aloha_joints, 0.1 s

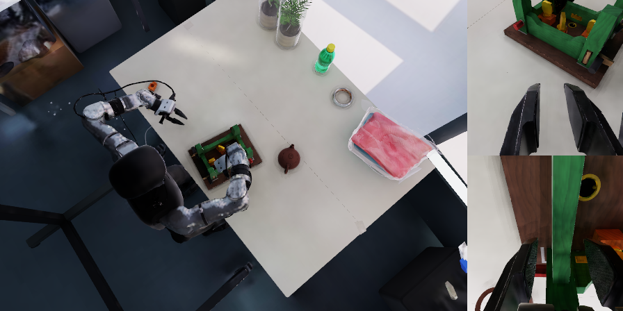R joints -94 -35 103 15 -8 -18 56, 310 -49 38, 14 0 -99, 17 99 3, 43. L joints 27 84 6 -9 -55 -7 -51, 221 197 101, 44 -76 -49, -87 -50 0, 23. Camera 107 -282 1257, 15 21 -97, 79 -61 -1
[0.474, 1.464, 0.105, -0.157, -0.962, -0.120, -0.895, 0.28, -1.635, -0.609, 1.806, 0.260, -0.142, -0.311, 0.977, 0.53]

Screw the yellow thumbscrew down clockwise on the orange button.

[0.474, 1.464, 0.105, -0.157, -0.962, -0.120, -0.895, 0.28, -1.627, -0.598, 1.813, 0.274, -0.151, -0.313, 0.973, 0.53]
